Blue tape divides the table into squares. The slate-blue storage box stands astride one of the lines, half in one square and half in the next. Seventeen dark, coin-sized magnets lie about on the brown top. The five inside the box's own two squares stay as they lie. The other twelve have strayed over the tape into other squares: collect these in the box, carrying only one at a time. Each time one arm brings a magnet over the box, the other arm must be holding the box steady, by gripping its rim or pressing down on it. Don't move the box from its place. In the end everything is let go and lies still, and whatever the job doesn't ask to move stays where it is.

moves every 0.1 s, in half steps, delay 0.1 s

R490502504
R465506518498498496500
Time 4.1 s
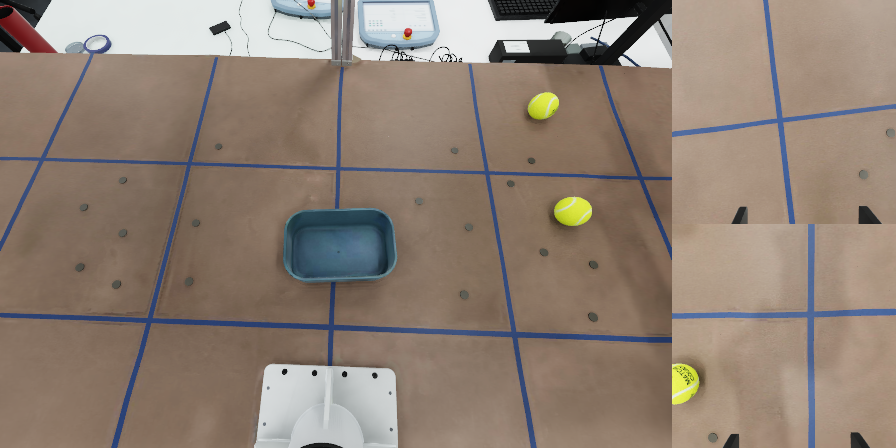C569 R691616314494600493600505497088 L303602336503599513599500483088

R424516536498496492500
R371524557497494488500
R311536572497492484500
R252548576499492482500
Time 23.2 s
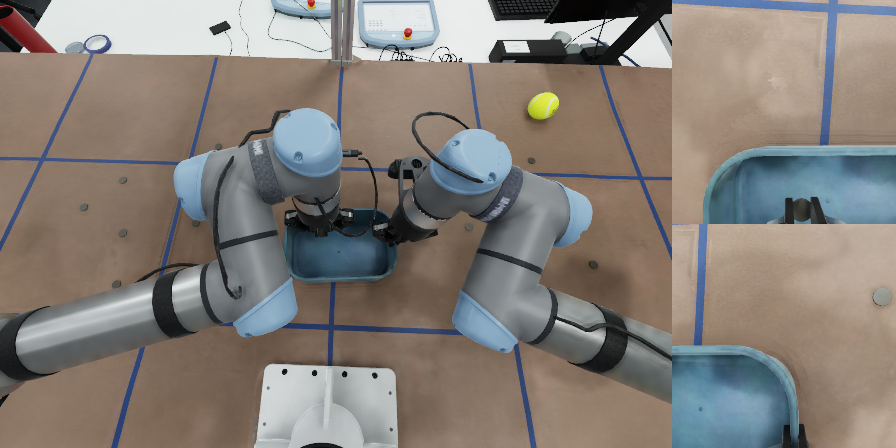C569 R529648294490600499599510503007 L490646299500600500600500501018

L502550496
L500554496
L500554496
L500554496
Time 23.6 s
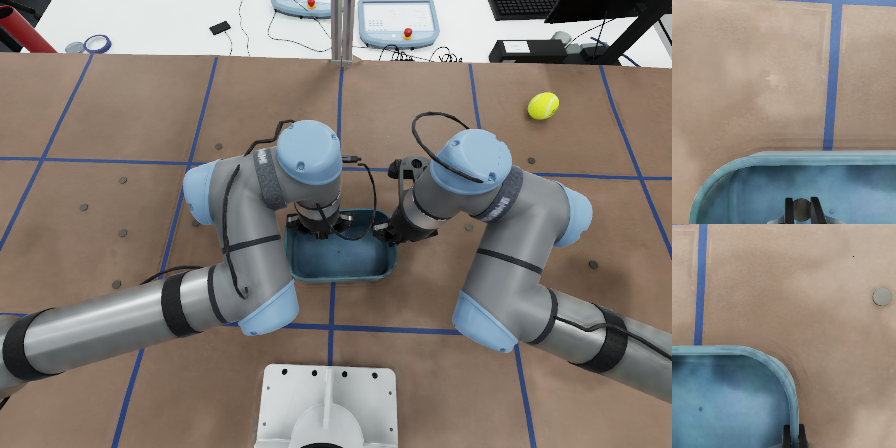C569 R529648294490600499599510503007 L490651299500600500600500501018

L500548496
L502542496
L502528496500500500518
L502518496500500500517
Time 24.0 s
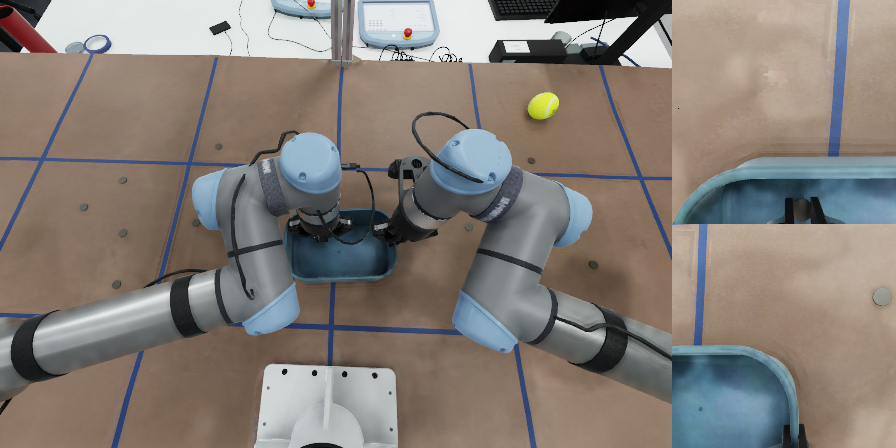C569 R529648294490600499599510503007 L490656299500600500600500501018

L500476498500500500518
L500438498500500500518
L481396515500502500516
L464362534
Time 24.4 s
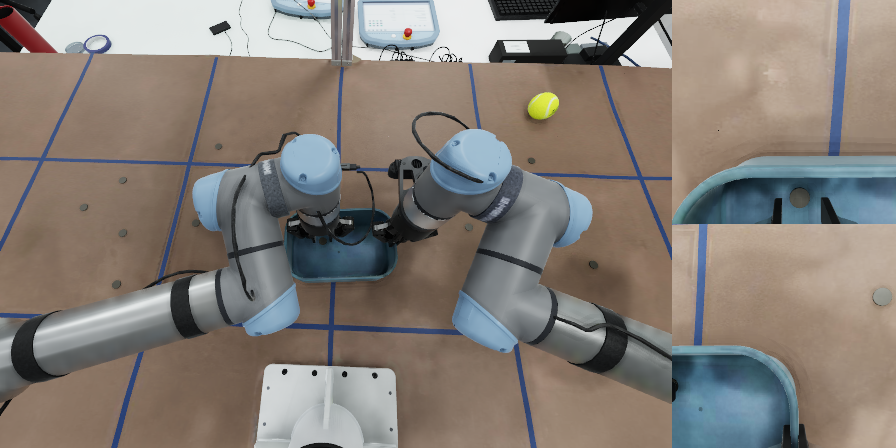C569 R529648294490600499599510503007 L490655298499600500600501501035

L435360559500504500500
L412364580
L425400568
L433422563500504500500
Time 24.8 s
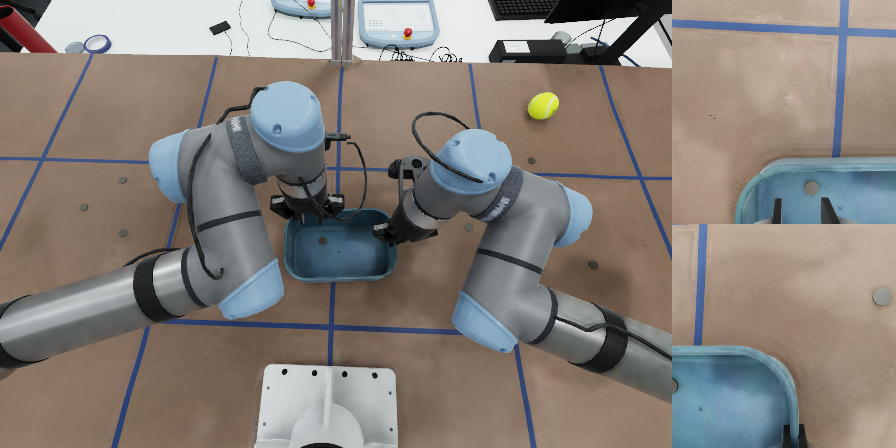C569 R529648294490600499599510503007 L483639305499600500600501500035

L443440555
L458460538
L473474525
L485486515
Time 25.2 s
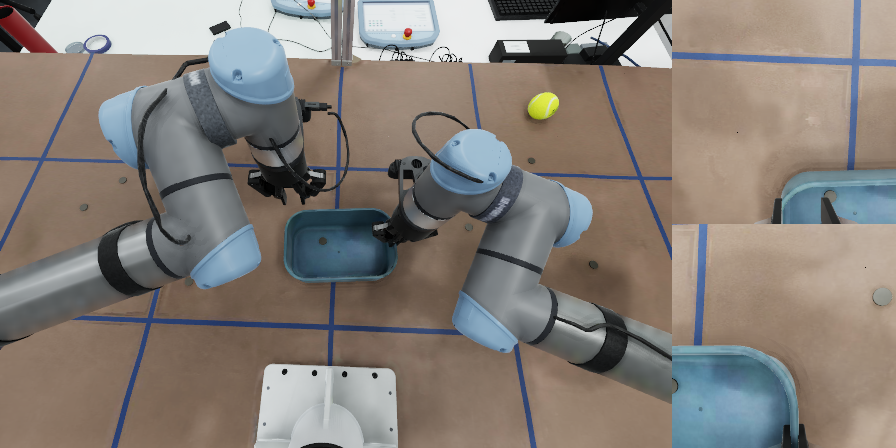C569 R529648294490600499599510503007 L476631311499600500600501499035

L492492506
L496496502
hold
hold
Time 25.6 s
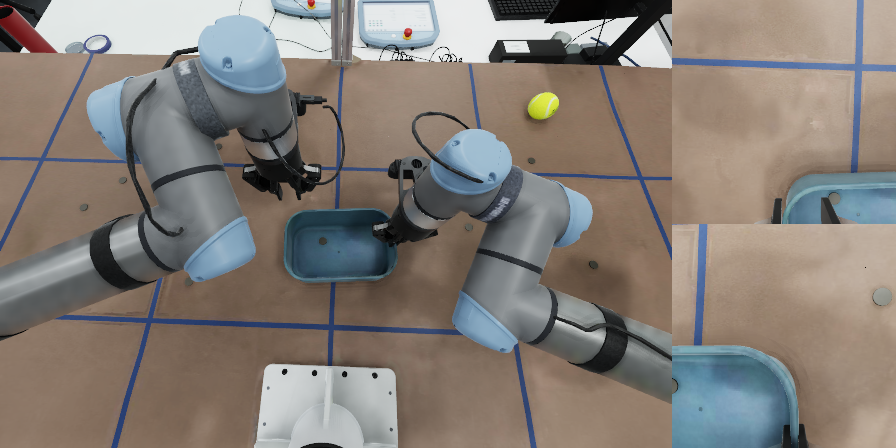C569 R529648294490600499599510503007 L475629313500600500600500499035

hold
L493510516
L465538562500502500500
L420574624
L361610691500504502500
L374596666
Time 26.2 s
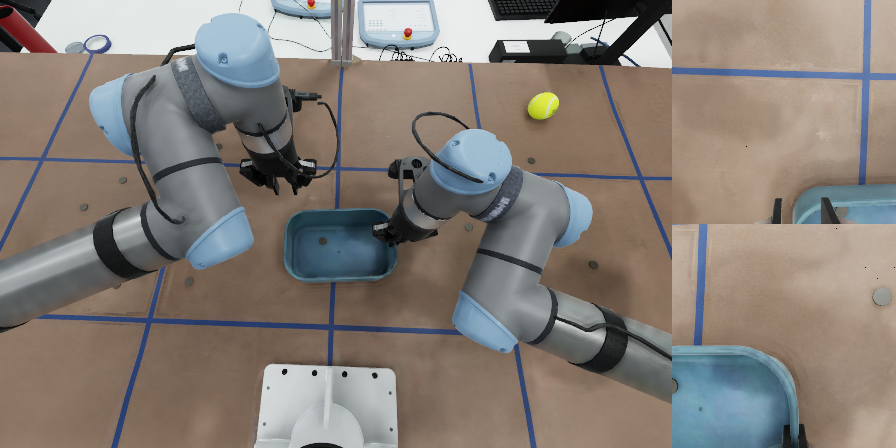C569 R529648294490600499599510503007 L471633319500600500600500498035

L324608699
L361580647
L312588670500504500500
L352566626
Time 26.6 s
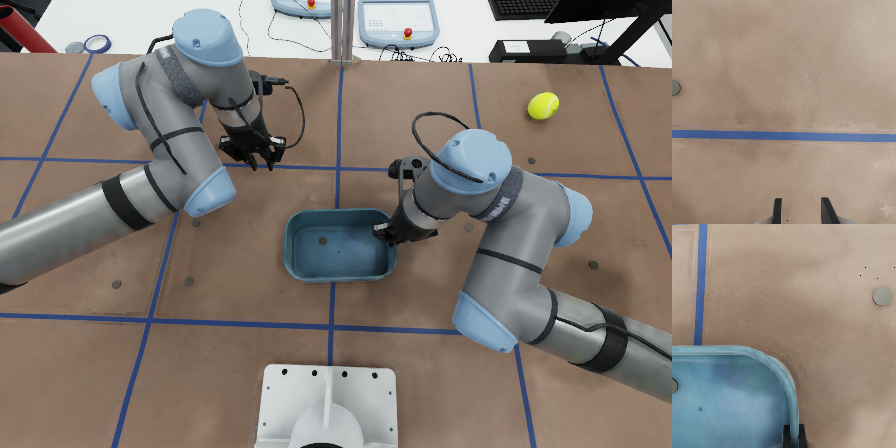C569 R529648294490600499599510503007 L453645341499600500600501497035

L313570642
L300566634
L318556615
L362540583
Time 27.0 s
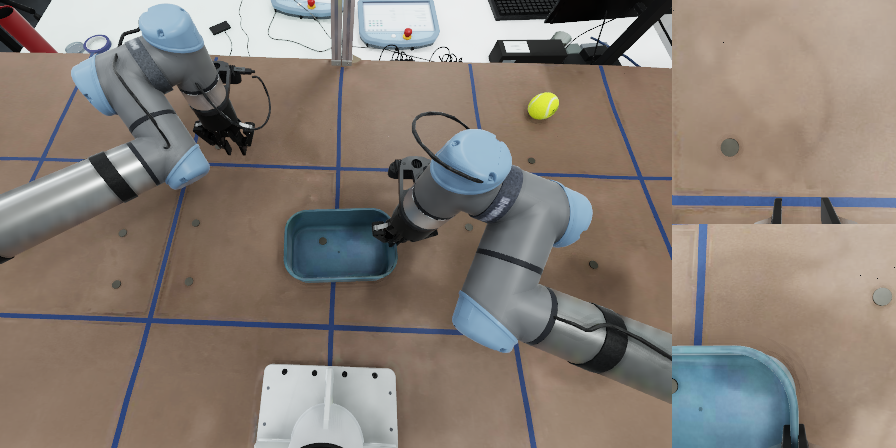C569 R529648294490600499599510503007 L432653358499600500600501495035

L412524550
L451514526
L475508511
L488504505
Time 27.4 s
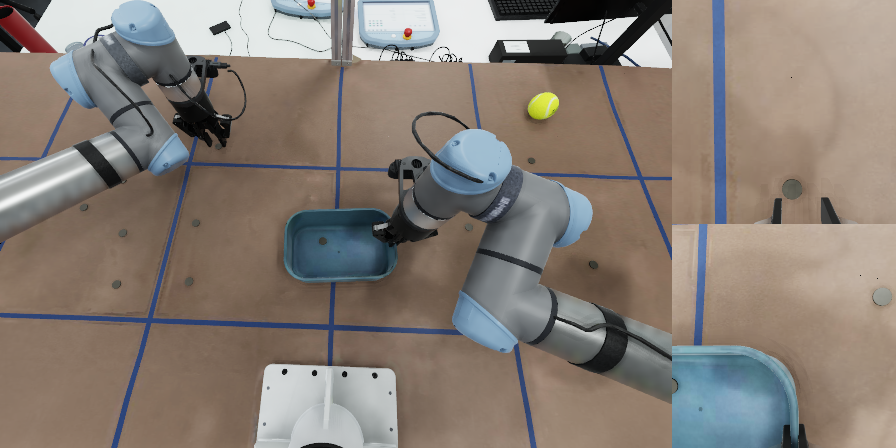C569 R529648294490600499599510503007 L419657366499600500600501495035

L494502502
hold
hold
hold
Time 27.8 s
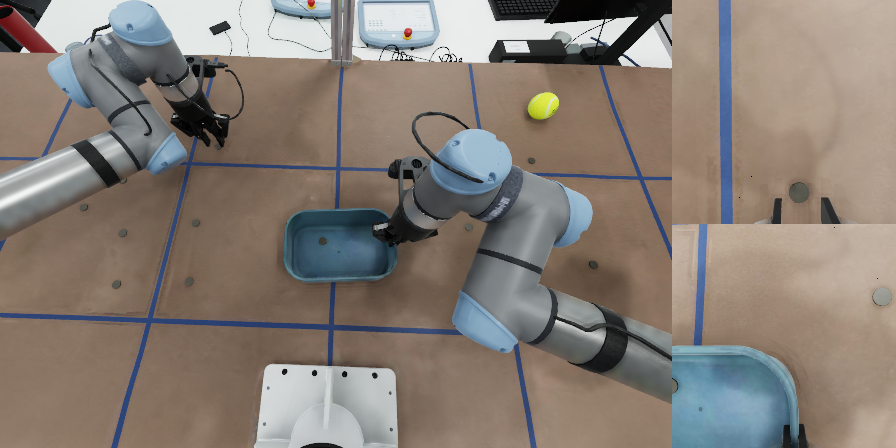C569 R529648294490600499599510503007 L418657366499600500600501495035

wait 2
L502502500
L502504502
L502506502
L502506502
L502506502
L502508502
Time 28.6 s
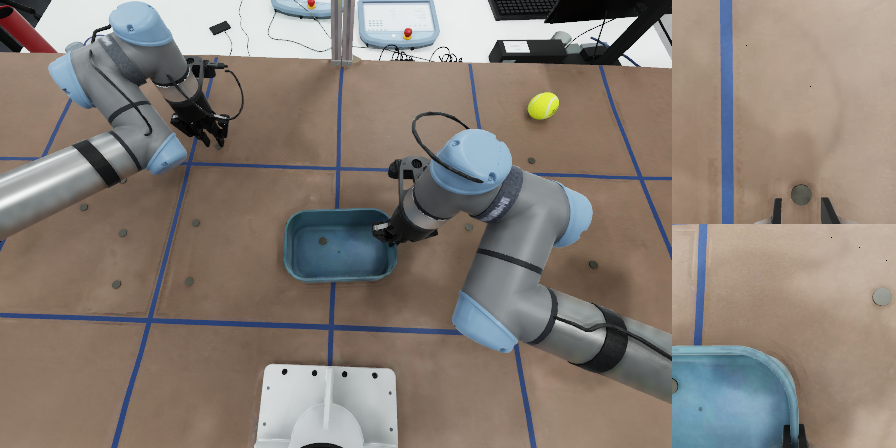C569 R529648294490600499599510503007 L418658367499600500600501495035

L502508502
L504508504
L504508502
L504508502
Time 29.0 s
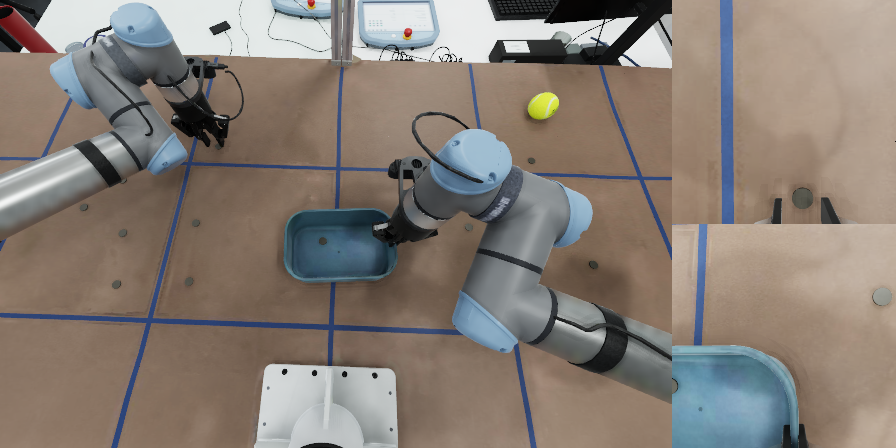C569 R529648294490600499599510503007 L417658367499600500600501495035

L504510502
L504510502
L504510502
L504508502
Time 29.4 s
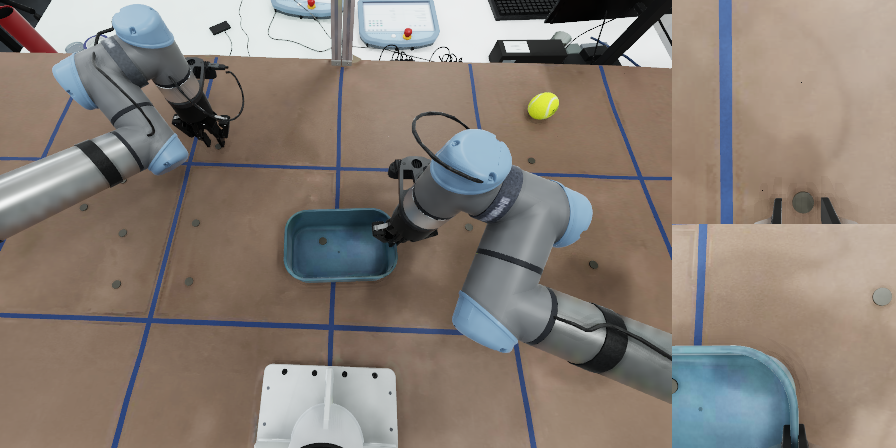C569 R529648294490600499599510503007 L417659367499600500600501495035

L504508500
L504508500
L504508498
L504508498
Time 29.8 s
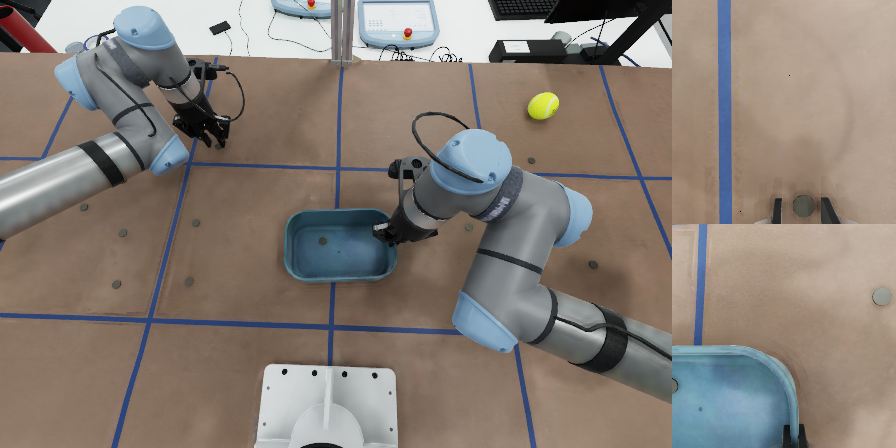C569 R529648294490600499599510503007 L417660368499600500600501495035

L504508498
L504508498
L504508498
L504508498
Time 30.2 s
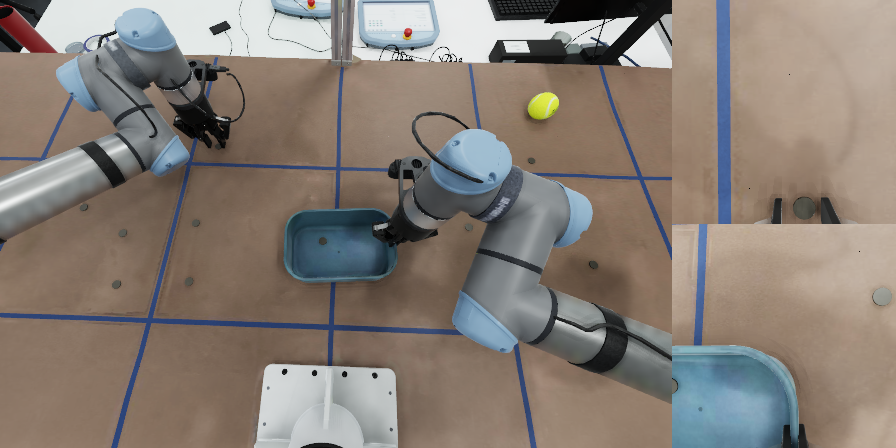C569 R529648294490600499599510503007 L417661368499600500600501495035

L504508500
L506508500
L506508500
L506510498
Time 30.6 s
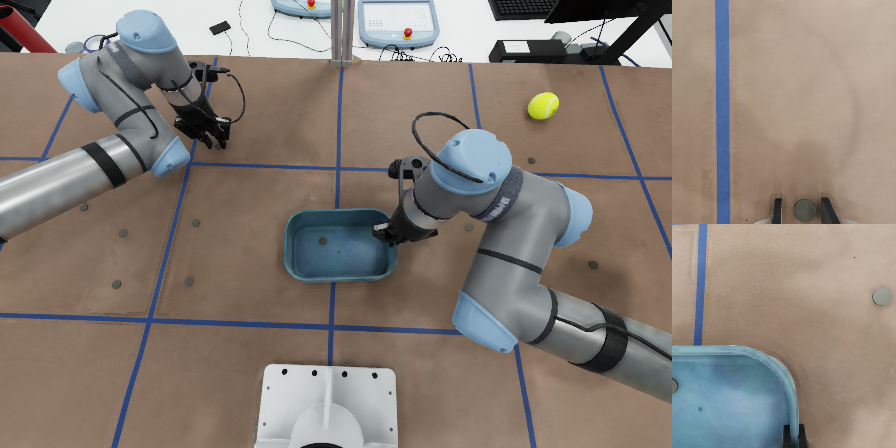C569 R529648294490600499599510503007 L417662368499600500600501495035

L504510498
L500500500
L500500500
hold
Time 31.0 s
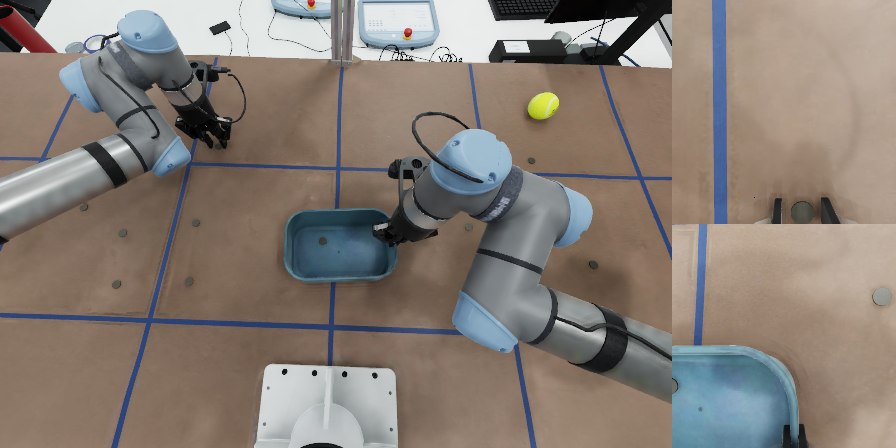C569 R529648294490600499599510503007 L418662368499600500600501495035

L500498500
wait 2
L502498498
L502498498
L502498498
L504498498
hold
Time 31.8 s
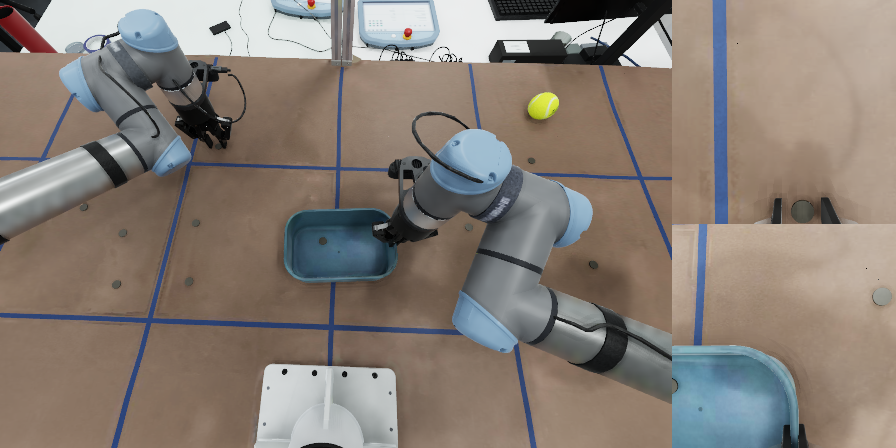C569 R529648294490600499599510503007 L418661368499600500600501495035

hold
hold
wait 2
L498502500500500498465
L500502502500500498465
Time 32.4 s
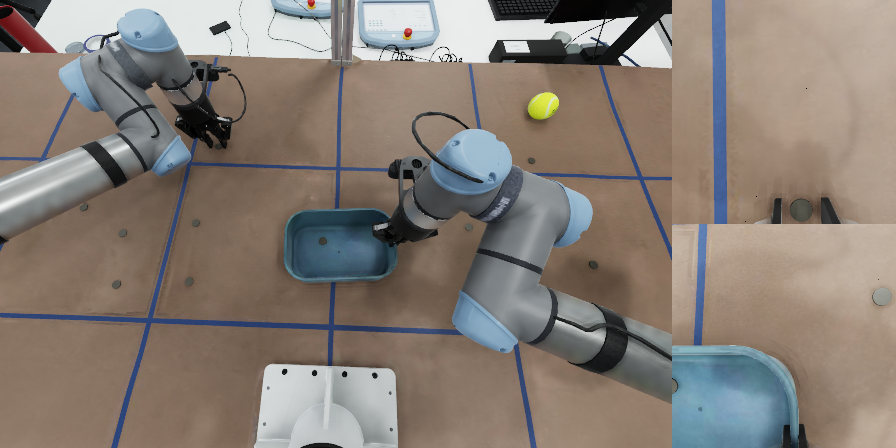C569 R529648294490600499599510503007 L418661368499600500600501495035

L500500502500500498465
L500500504
L506468494500500500475
L511436485500500500483
